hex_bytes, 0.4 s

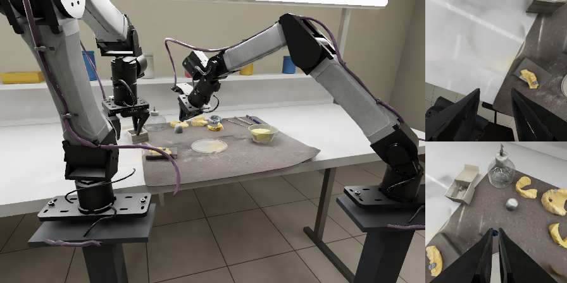R -100 253 858, -52 75 41, 66 4 75, 9. L -230 238 658, -10 99 11, 78 1 63, 49. Camera 337, 0 37 93, 100 0 0

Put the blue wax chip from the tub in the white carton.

8DD43DB0694AA226E0F6B7FD7F87F97FE7FE80970B
